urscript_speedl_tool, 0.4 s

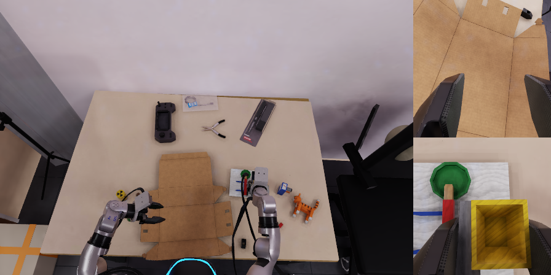R 223 1025 354, 9 78 62, 99 -3 -11, 44. L -148 952 212, 86 51 6, 24 -30 -92, 48. Camera 1098, 1 87 48, 100 -2 0

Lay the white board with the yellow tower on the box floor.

speedl(in_tool([0.052, -0.010, -0.082, 0.20, 0.00, -0.26]), a=5) # right
rq_move(161) # right
speedl(in_tool([0.000, 0.000, 0.000, 0.00, 0.00, 0.00]), a=5) # left
rq_move(100) # left
